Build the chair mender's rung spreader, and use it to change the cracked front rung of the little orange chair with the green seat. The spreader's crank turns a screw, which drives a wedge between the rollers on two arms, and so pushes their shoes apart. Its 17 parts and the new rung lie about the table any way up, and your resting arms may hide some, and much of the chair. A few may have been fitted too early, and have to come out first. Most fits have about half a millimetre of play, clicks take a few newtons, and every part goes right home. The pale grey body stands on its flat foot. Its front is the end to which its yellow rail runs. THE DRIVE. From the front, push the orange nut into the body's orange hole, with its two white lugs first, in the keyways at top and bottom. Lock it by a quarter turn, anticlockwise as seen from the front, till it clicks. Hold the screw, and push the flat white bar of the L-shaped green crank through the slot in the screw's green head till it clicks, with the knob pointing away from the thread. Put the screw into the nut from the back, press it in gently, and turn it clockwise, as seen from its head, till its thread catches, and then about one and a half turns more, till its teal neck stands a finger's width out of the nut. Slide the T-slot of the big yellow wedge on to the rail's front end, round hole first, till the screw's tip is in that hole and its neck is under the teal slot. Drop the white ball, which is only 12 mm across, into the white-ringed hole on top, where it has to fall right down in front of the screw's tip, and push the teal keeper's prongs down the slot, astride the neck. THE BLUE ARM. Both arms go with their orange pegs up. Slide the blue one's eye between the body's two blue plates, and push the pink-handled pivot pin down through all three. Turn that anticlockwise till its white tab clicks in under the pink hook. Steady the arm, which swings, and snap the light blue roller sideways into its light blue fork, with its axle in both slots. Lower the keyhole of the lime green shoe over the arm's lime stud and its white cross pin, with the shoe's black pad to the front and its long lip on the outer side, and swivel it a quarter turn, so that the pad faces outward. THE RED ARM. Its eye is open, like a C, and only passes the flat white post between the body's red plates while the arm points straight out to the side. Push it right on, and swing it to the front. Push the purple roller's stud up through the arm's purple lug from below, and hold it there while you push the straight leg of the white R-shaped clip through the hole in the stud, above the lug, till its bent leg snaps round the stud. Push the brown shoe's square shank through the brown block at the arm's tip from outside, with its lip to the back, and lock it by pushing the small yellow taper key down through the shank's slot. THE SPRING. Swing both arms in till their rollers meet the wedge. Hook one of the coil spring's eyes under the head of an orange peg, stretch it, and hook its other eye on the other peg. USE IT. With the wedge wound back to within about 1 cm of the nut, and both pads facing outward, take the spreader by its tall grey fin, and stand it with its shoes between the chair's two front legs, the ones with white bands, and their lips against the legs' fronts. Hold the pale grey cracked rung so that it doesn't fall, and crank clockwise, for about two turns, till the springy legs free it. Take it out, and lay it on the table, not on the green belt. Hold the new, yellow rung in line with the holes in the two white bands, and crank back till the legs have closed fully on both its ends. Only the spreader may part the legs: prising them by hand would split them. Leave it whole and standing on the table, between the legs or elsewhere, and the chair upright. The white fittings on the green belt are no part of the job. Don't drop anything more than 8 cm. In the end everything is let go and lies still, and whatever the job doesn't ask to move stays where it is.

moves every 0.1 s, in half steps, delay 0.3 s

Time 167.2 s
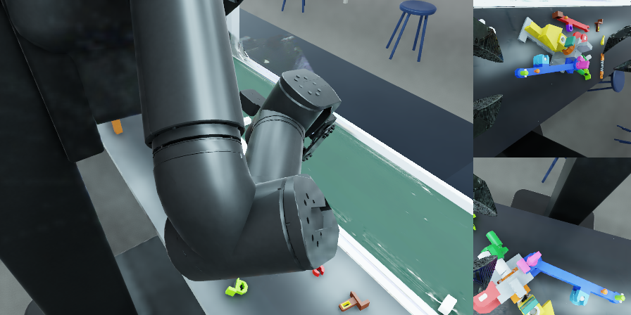C541 R502640370451587498557534574053e503560296 L470637445518567428403499475044e396537510

R524578416541468529500
R501564415544484531500
R489540440540496526500e514528538
R490536446536502521500
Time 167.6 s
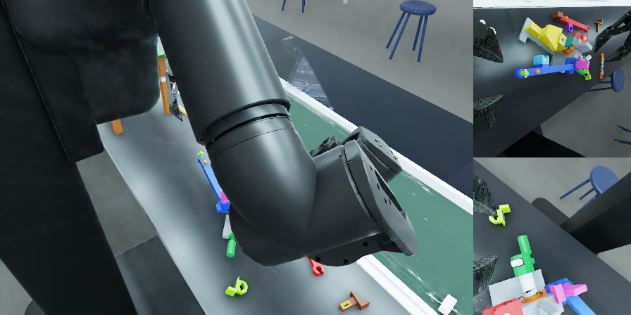C541 R511655356440579494525526593053e516558300 L470637446518567428403500475044e396537510

R483524453532502521500
R488510482518502512500
R499504504505502503500
R502500508
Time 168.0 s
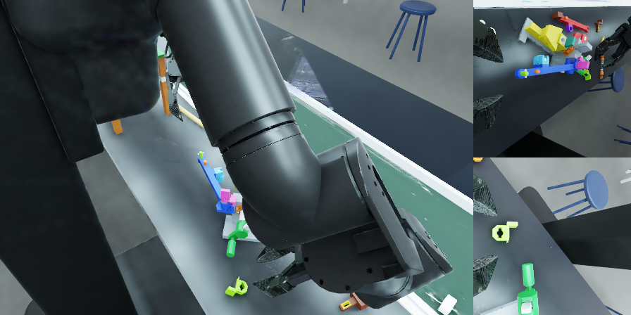C541 R509663343427567511517503599053e518563308 L470637446518567428403500475044e396537510

hold
hold
hold
hold
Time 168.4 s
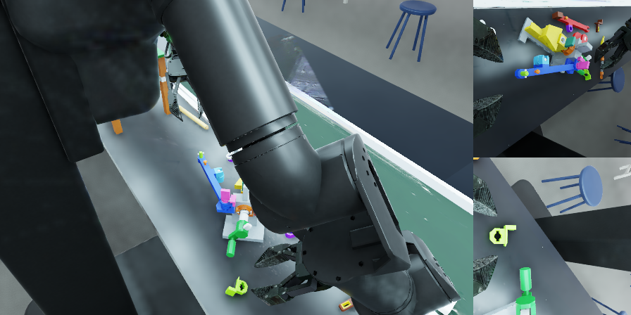C541 R509664342425564515518498598053e520567314 L470637446518567428403500475044e396537510

hold
hold
hold
R486514503500504500500
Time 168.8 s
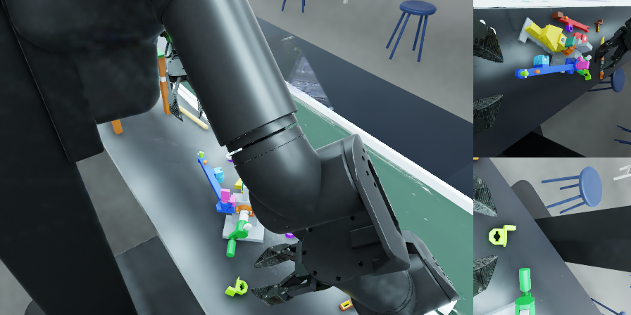C541 R508664342425564514518498598053e520567314 L470637446518567428403500475044e396537510

R475524505
R478518505
R484514506500504500500
R485516505
R482514505
R488510507
